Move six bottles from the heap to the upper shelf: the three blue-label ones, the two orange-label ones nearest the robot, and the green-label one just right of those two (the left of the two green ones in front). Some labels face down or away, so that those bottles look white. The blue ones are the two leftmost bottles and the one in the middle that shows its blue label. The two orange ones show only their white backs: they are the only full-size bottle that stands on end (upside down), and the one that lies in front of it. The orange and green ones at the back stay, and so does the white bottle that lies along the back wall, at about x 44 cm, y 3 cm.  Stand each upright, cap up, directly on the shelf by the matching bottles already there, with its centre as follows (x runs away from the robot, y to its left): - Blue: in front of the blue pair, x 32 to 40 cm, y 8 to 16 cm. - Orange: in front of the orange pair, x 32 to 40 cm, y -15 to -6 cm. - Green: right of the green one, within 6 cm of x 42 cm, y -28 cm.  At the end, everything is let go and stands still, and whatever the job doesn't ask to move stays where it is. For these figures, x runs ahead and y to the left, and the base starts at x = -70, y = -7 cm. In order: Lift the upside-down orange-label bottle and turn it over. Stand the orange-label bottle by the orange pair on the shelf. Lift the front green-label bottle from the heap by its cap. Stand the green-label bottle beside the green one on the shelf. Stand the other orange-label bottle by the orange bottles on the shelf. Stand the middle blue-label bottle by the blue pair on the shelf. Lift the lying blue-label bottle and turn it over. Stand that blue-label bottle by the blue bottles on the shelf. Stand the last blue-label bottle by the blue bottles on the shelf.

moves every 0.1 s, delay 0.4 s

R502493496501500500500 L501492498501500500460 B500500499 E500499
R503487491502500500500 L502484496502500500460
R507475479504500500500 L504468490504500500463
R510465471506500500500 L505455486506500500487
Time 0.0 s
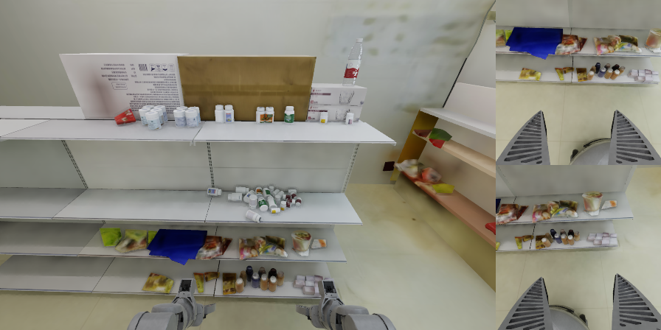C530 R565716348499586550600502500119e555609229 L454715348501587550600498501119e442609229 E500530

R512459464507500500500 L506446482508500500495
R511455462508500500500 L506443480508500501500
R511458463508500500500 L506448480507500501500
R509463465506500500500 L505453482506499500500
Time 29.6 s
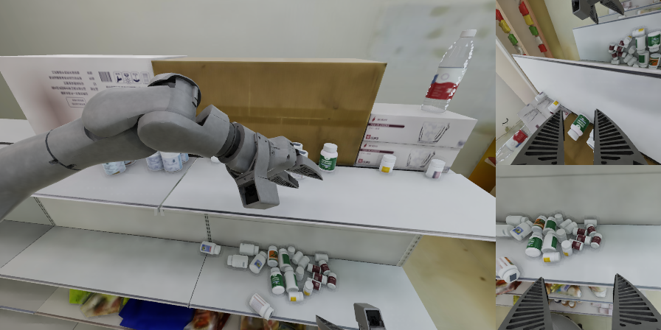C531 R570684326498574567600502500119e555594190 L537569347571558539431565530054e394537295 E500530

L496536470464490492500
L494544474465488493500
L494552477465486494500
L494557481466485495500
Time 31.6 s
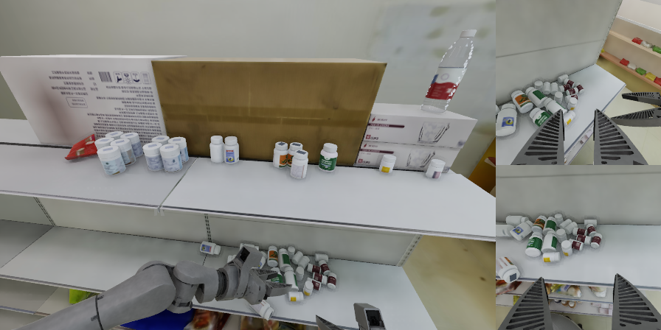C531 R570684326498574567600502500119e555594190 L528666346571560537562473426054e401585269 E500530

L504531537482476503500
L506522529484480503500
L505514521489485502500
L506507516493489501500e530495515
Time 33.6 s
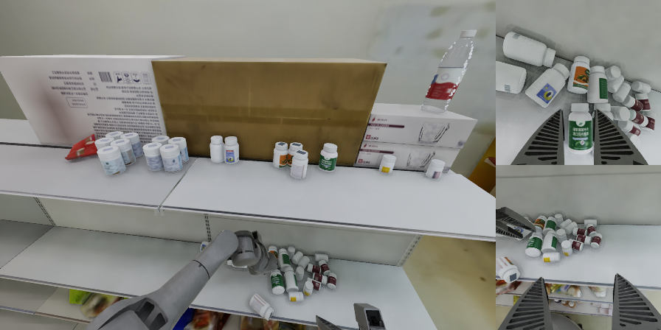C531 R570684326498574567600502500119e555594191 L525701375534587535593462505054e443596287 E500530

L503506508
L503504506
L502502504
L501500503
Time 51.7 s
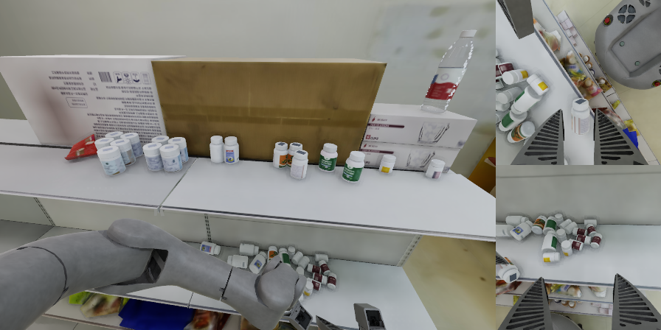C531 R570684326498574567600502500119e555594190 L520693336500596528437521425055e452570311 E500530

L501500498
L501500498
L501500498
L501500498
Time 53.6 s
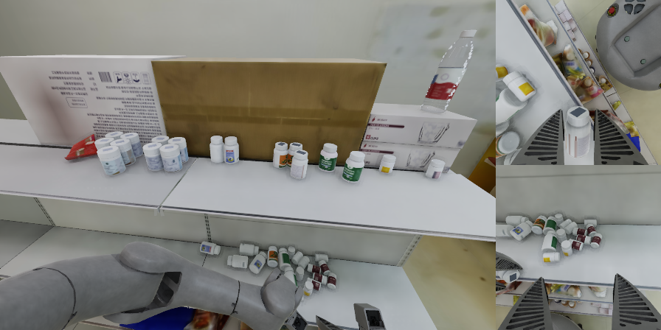C531 R570684326498574567600502500119e555594190 L519710339498596528438520424055e457578305 E500530

L501499502
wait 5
L500500500500499500460
L500500500500499500460
L499500500500500500461
L499500500500500500461
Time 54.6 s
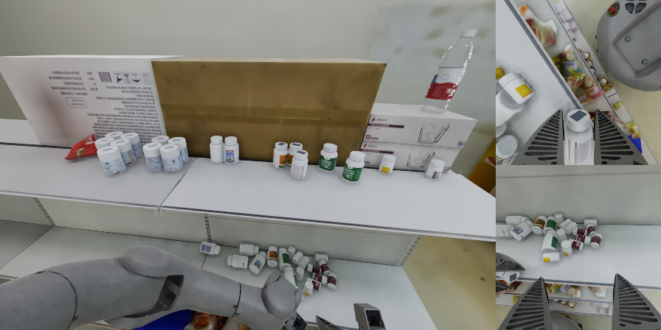C531 R570684326498574567600502500119e555594190 L520711339498596528438521424055e458579304 E500530

L499500500500500500461
L499489498
L499477495
L498459492498500499490
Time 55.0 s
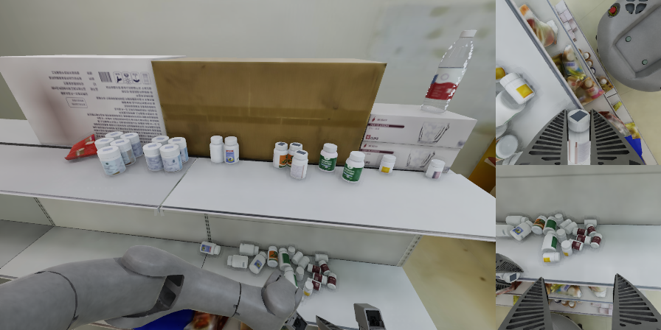C531 R570684326498574567600502500119e555594190 L520711339498596528438521424039e458579305 E500530

L499446489497500496490
L500437485494499490490
L500433479490498486490
L497434477488497484490
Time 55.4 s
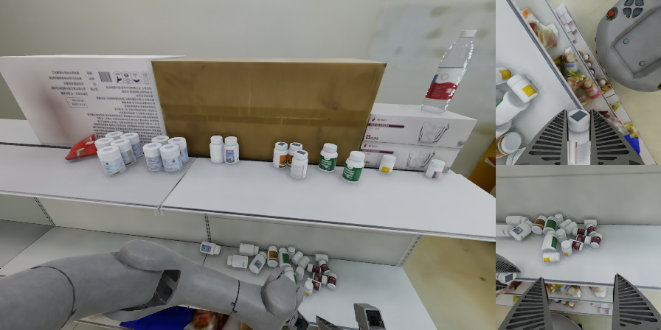C531 R570684326498574567600502500119e555594190 L520705337499596526438520424039e454576307 E500530

L496436475487497483490
L495437473487498484490
L495438471487498484490
L496437476487497484490
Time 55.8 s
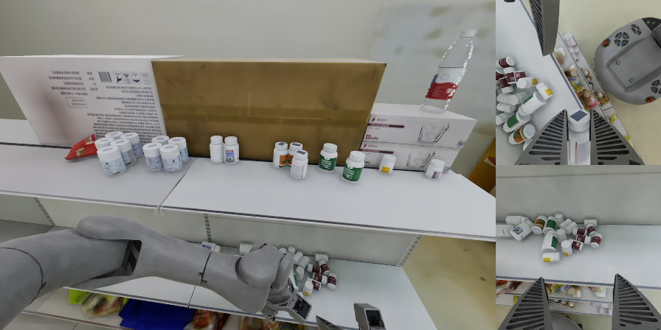C531 R570684326498574567600502500119e555594190 L523678329515598516443522421039e436566311 E500530

L495438479487497485490e454481472
L496437484488497485490e460480473
L497433493490495485490
L497434496491494486490
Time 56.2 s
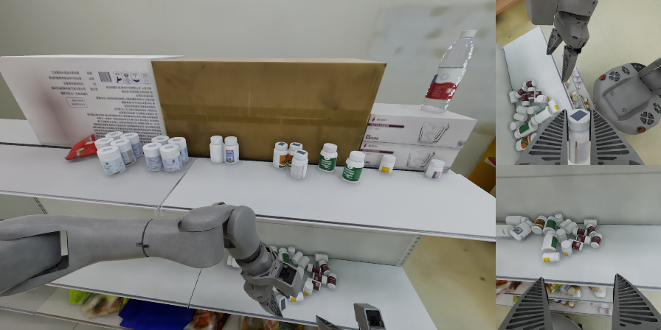C531 R570684326498574567600502500119e555594190 L524650319540592500452520415039e411559304 E500530

L498435499491494486490
L499436504491493486490
L498436508492491486490
L498435512493490487490
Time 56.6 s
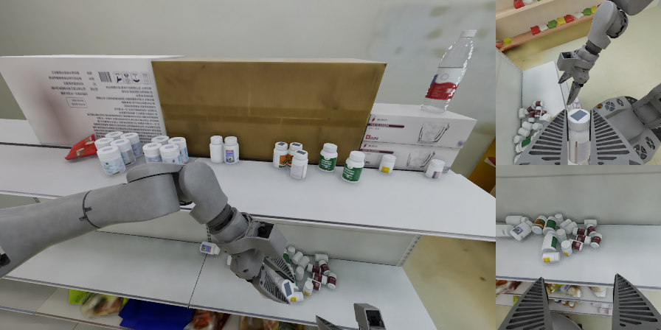C531 R570684326498574567600502500119e555594190 L524620314560579488462516409039e395552293 E500530

L498436514493490487490
L497440523494488486490
L497444531494487486490e495508486
L499460546497484487490e500517493
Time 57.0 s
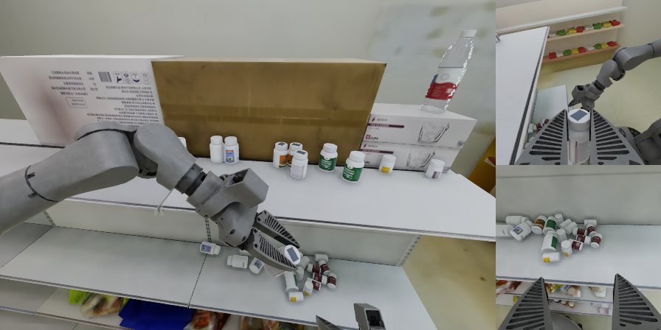C531 R570684326498574567600502500119e555594190 L525591316577562487475511404039e387547283 E500530

L501475558498481487490
L501489564498480489490
L501496568499480490490
L501502568500480490490
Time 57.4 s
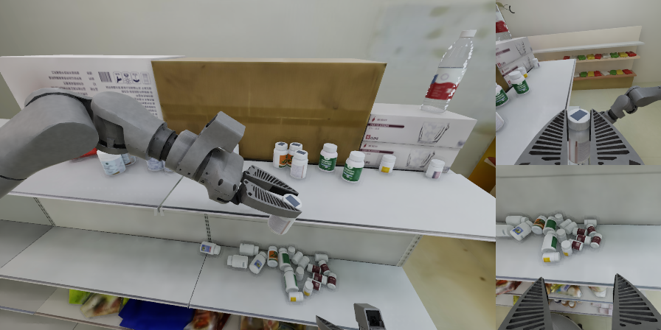C531 R570684326498574567600502500119e555594190 L524565328590544499495508400039e384546277 E500530

L501506567500480490490e517538506
L500510557500483492490e519536507
L501511548499485493490
L501508535499489495490
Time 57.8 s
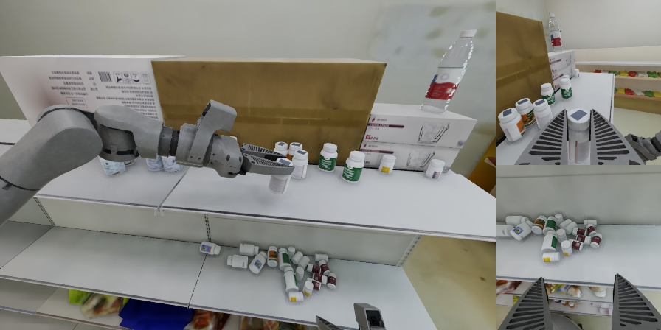C531 R570684326498574567600502500119e555594190 L523560357592530527526506404039e387556277 E500530

L501505525499492496490
L500501513500496498490
L501500503
hold
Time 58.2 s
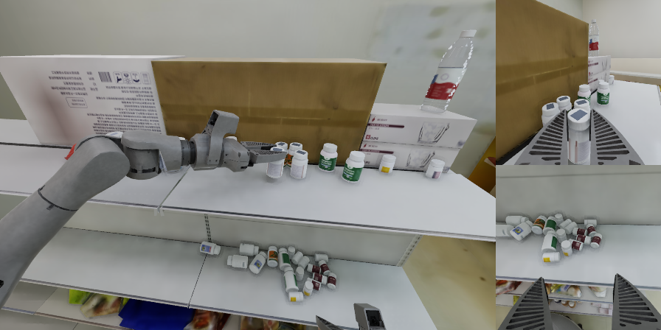C531 R570684326498574567600502500119e555594190 L522564380585521549549502413039e393567279 E500530

hold
hold
L506503502501500499506
L510507505
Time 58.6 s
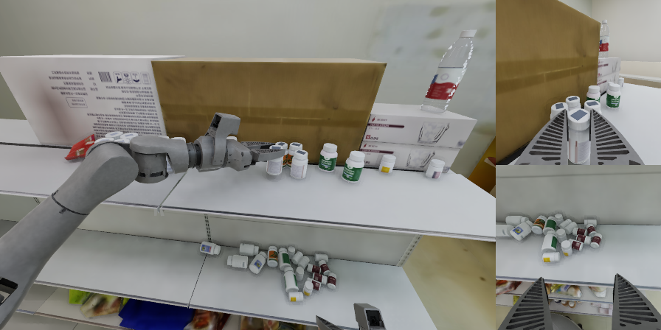C531 R570684326498574567600502500119e555594190 L522565385583520553554500416039e395571280 E500530

L508509504
L505507503
L503504501
L502501500
L501500499500500500514
L500500499500500500512
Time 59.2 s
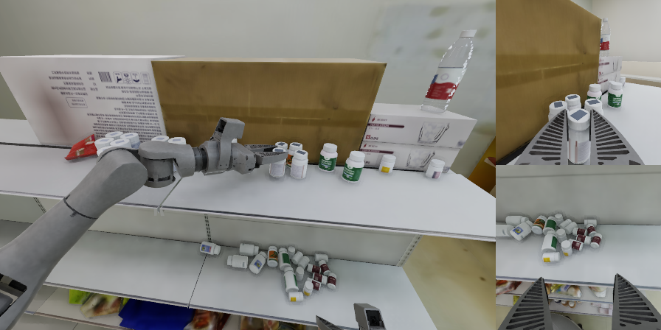C531 R570684326498574567600502500119e555594190 L525568386582519553554501416039e397572281 E500530

L500499499500500500507
hold
hold
hold
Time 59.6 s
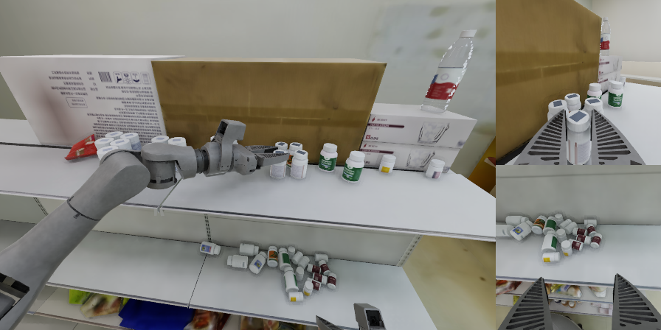C531 R570684326498574567600502500119e555594190 L525569387583519553554500416047e397572281 E500530

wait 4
L488497494
L477493488
L468498469501504501500
L463502453502507501500
L469513440505512503500
L478523431507516504500
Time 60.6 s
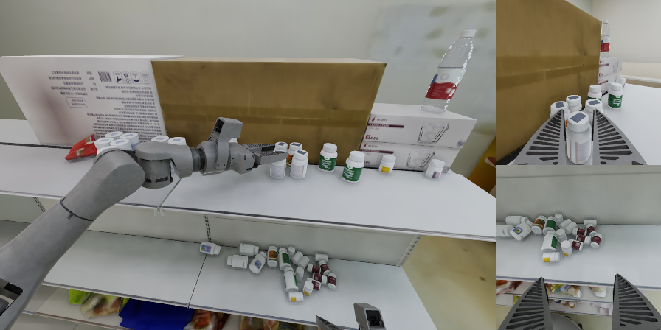C531 R570684326498574567600502500119e555594190 L522566385582518554555500416050e395571278 E500530

L482529429508518504506e488495449
L486533428509519505506e496503455
L486537432509517504500
L486540435510516504500
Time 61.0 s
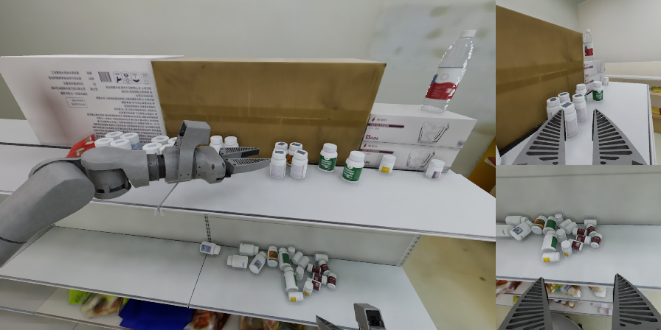C531 R570684326498574567600502500119e555594190 L508564366588515544544508410050e384566259 E500530

L486551446508512505500
L485558456507509506500
L486564471505505507500
L487568483504502508500
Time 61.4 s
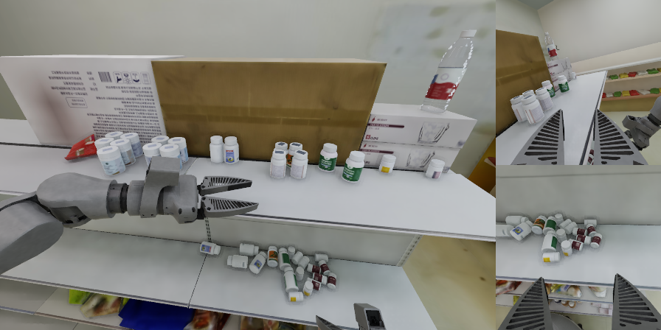C531 R570684326498574567600502500119e555594190 L502575338596517523518526405055e382565242 E500530

L487570493503500509500
L487570500503499510500e502504503
L487568510503497510500e502505510
L486567515503497511500
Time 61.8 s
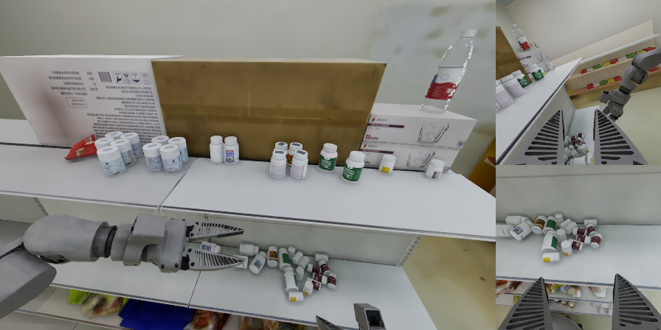C531 R570684326498574567600502500119e555594190 L496599323596525515505536407055e384569232 E500530

L487564525503497512500
L489560534503497513500
L489553545504496514500
L489550551504496515500
